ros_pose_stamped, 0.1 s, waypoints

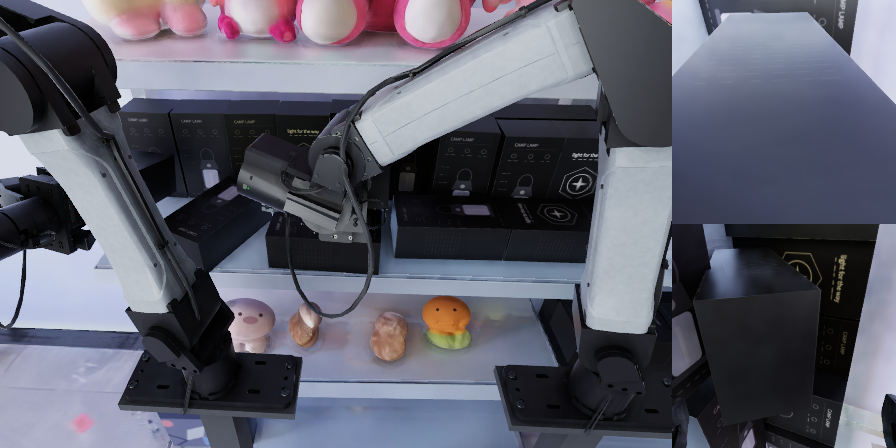R 239 67 163, 91 -14 -39, 39 -1 92, 97. L 219 448 140, 94 -28 -22, 21 -6 98, 65. Camera -315 60 499, 80 4 -59, 6 -100 0
right_pose: {position: {x: 0.2388, y: 0.0667, z: 0.1632}, orientation: {x: 0.618, y: 0.559, z: 0.350, w: 0.428}}
right_gripper: {position: 0.0968}
left_pose: {position: {x: 0.2193, y: 0.4484, z: 0.1395}, orientation: {x: 0.625, y: 0.469, z: 0.372, w: 0.501}}
left_gripper: {position: 0.0654}

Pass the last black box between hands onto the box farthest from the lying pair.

right_pose: {position: {x: 0.2388, y: 0.0667, z: 0.1632}, orientation: {x: 0.617, y: 0.559, z: 0.349, w: 0.430}}
right_gripper: {position: 0.0981}
left_pose: {position: {x: 0.2196, y: 0.4486, z: 0.1405}, orientation: {x: 0.625, y: 0.468, z: 0.372, w: 0.502}}
left_gripper: {position: 0.0498}
